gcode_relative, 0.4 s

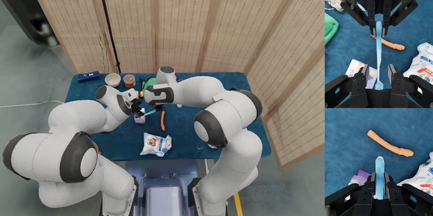R 448 62 145, -8 15 -98, -88 -48 0, 13. L 397 156 190, 23 -44 -87, -88 -48 0, 33. Camera -148 27 1128, 52 0 -85, 3 -100 2

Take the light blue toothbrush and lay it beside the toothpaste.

T1 G91 G1 X-0.3 Y-0.2 Z0.5 A0.0 B0.0 C0.0 S0.0
T2 G91 G1 X5.0 Y-10.9 Z-13.3 A0.0 B0.0 C0.0 S33.9
